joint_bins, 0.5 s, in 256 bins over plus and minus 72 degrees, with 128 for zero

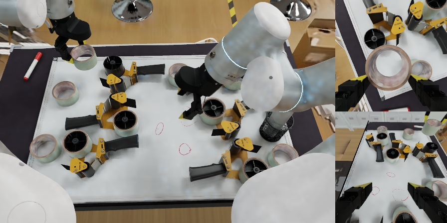R joints -124 63 -29 128 -42 70 13, 607 -67 175, 0 47 -88, 100 0 0, 86. L joints 123 49 25 80 49 37 10, 865 295 144, 0 0 -100, -94 34 0, 83. Camera 156 -15 894, 51 -1 -86, -2 -100 0

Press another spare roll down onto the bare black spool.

128 128 128 128 128 128 128 255 130 117 123 126 127 132 116 141
